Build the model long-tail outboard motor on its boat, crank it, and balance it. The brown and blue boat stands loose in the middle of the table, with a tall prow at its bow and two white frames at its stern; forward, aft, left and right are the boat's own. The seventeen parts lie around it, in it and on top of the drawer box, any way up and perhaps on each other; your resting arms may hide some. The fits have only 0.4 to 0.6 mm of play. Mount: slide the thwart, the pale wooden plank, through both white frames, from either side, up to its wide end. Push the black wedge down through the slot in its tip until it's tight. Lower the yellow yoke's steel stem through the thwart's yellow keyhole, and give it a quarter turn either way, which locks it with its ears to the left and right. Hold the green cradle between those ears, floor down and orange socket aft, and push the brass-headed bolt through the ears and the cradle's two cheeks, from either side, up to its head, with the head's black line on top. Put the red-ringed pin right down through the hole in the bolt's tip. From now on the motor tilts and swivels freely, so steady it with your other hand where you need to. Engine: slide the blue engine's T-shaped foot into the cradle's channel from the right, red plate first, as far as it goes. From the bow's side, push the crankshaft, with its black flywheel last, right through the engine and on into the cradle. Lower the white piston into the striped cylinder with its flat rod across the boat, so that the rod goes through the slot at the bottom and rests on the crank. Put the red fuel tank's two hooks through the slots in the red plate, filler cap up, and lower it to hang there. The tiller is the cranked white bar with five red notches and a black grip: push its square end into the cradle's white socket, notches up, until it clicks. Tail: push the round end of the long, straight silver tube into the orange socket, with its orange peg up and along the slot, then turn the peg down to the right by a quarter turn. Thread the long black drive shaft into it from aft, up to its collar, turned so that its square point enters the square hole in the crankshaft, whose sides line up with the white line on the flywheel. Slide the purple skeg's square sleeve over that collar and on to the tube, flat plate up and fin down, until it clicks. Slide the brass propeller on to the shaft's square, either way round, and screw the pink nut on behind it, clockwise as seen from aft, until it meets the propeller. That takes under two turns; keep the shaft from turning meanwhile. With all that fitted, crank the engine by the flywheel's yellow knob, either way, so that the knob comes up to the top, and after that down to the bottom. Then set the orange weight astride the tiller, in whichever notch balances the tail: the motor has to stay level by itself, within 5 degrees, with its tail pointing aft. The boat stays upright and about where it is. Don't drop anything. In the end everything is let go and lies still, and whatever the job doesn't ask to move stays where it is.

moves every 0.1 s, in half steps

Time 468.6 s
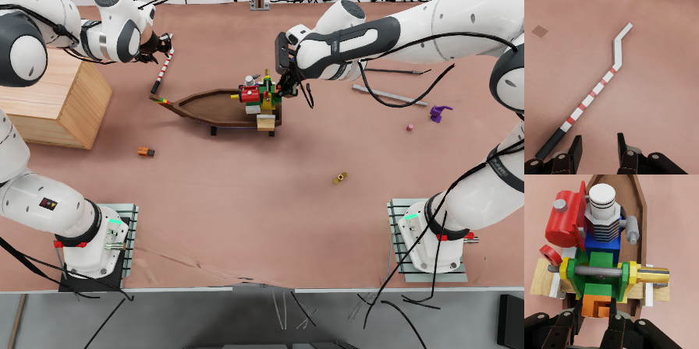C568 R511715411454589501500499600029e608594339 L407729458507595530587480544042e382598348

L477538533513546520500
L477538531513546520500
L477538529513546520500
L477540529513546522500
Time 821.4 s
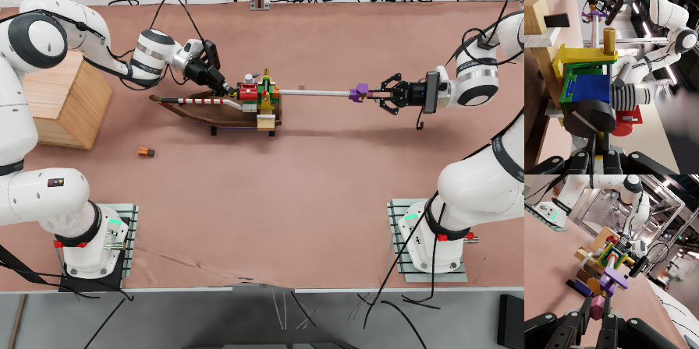C568 R584713407400506504500445583018e639600357 L475713407579496439496400502012e366635381

hold
hold
hold
R500500500500500500530
R500500500500500500530
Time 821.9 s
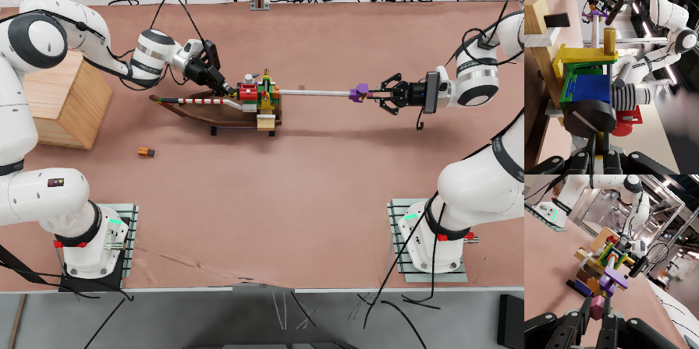C568 R584713407400506504500445583022e639600357 L475713407579496439496400502012e366635381

R500500500500500500530
R500500500500500500521
R502502502500502500509
R504502502
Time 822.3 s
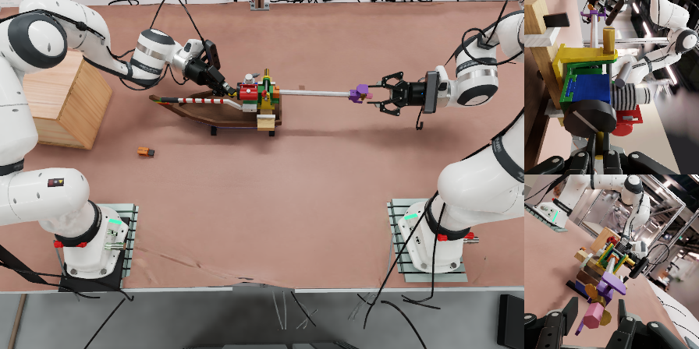C568 R584713407400506504500445583048e639600356 L475713407579496439496400502012e366634381

R504504502
R504504502
R504502504
R504502504
R504502504
R504502504
R504502502534500501500
R502502502570500502500
R500504500596500501500
R498504500608498504500
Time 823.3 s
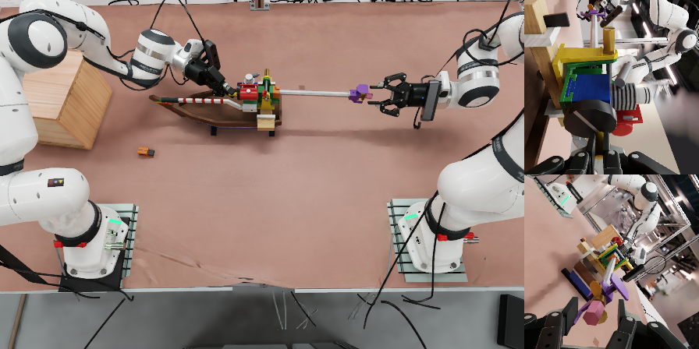C568 R585713407400506505498420560048e639600356 L475713407579496439496400502012e366634381

R496504502612498504500
R494504506614496506500
R494504508614496508500
R494504510612494508500
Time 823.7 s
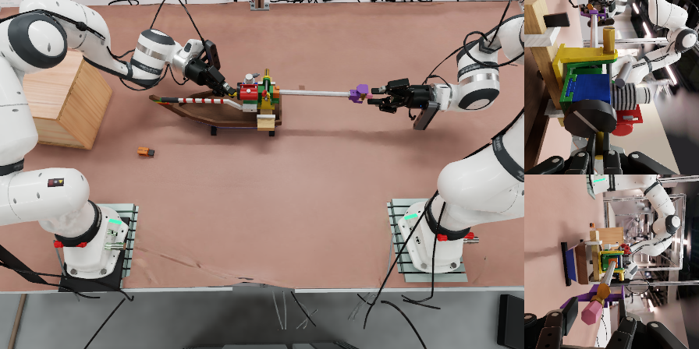C568 R585714406400504505496400504048e640600357 L475713407579496439496400502012e366634381

R494504512612494506500
R496504514614494504500
R496504514614496504500
R496502512614496504500
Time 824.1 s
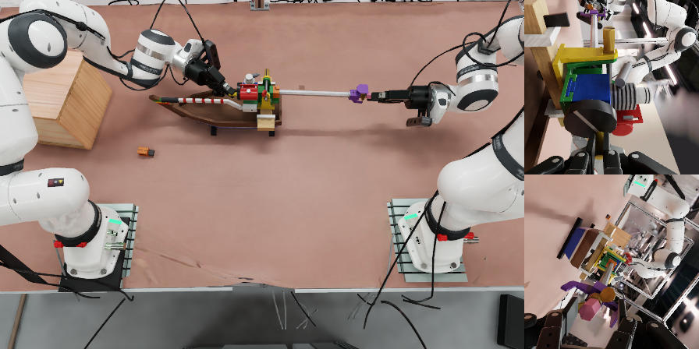C568 R585714406400503505495415447048e641601358 L475713407579496439496400502012e366634381

R496502510614496504500
R496504510614496502500
R496504512614496502500
R496504512614496502500
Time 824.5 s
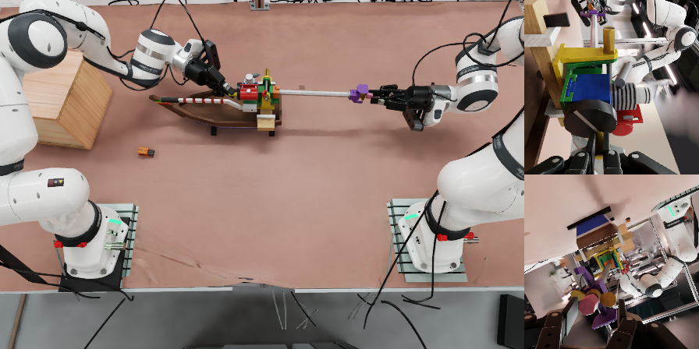C568 R585714406400503505494461408048e641602359 L476713407579496439496400502012e366634381

R496504512614496502500
R496504510614494502500
R496506510614494502500
R496506510616494502500
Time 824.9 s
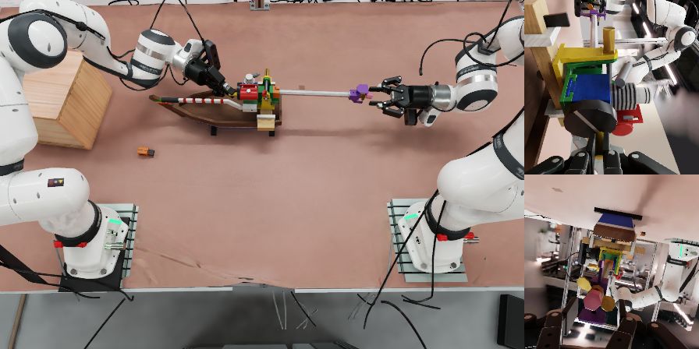C568 R585714406400503506495520402048e642602359 L476713407579496439496400502012e366634381

R496506508616494502500
R496506508614494500500
R498506506614494500500
R498506506614494500500
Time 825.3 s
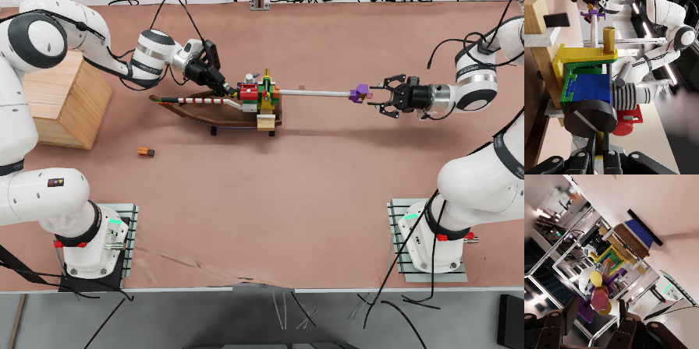C568 R585714407400502506497567426048e642602359 L476713407579496439496400502012e366634381

R498508506614494500500
R498508506614494500500
R496508506614494498500
R496510506614492498500
